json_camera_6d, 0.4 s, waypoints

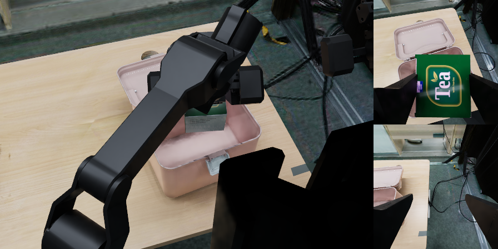R 294 -137 756, -20 -19 96, 97 -20 17, 86. L 29 -57 764, -3 2 100, 100 -6 3, 63. Camera 795, 0 -61 -79
{"right": {"position": [0.294, -0.137, 0.756], "rotation": [-0.163, -0.960, -0.226, 0.965, -0.202, 0.165], "gripper": 0.086}, "left": {"position": [0.029, -0.057, 0.764], "rotation": [-0.064, -0.998, 0.016, 0.998, -0.064, 0.028], "gripper": 0.063}}

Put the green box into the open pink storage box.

{"right": {"position": [0.294, -0.137, 0.756], "rotation": [-0.163, -0.960, -0.226, 0.965, -0.202, 0.165], "gripper": 0.086}, "left": {"position": [0.029, -0.014, 0.846], "rotation": [-0.064, -0.980, 0.188, 0.997, -0.057, 0.044], "gripper": 0.053}}
